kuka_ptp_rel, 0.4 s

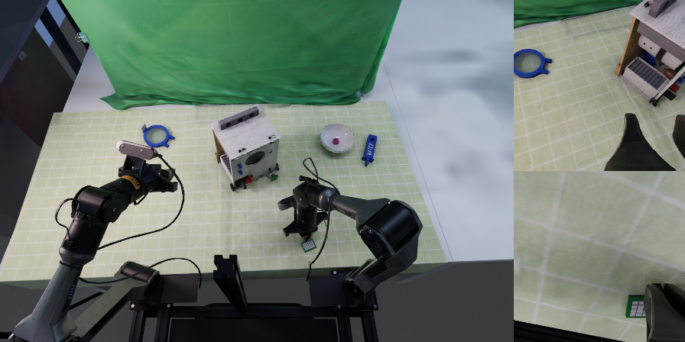R joints 36 94 -43 -1 52 13, 146 -165 21, -24 -10 -97, 40 -92 0, 6. L joints -19 46 -56 1 55 -1, 226 222 288, 69 -25 -68, -31 -95 4, 32. Camera -136 -10 934, 49 0 -87, 1 -100 0

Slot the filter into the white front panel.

R: PTP_REL {A1 -0.15, A2 -5.54, A3 -3.55, A4 -0.07, A5 7.69, A6 0.28}
R: GRIP(0.0)
L: GRIP(32.5)
